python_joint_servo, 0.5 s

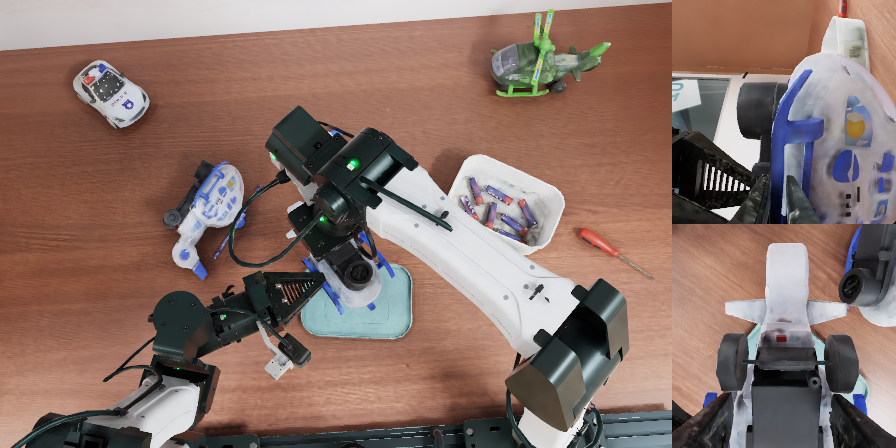R joints 42 109 104 -74 -4 10, 289 33 187, 8 16 -98, 55 -83 -9, 46. L joints -14 78 5 68 54 93, 223 51 168, 36 -93 -5, -4 4 -100, 6. Camera 54 33 900, 32 -2 -95, -6 -100 0
right.servo_j([0.729, 1.911, 1.813, -1.287, -0.071, 0.176])
right.gripper.move(0.046)
left.servo_j([-0.249, 1.360, 0.086, 1.187, 0.949, 1.623])
left.gripper.move(0.006)

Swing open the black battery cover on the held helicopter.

right.servo_j([0.725, 1.893, 1.775, -1.271, -0.074, 0.180])
right.gripper.move(0.041)
left.servo_j([-0.249, 1.360, 0.086, 1.186, 0.946, 1.622])
left.gripper.move(0.000)
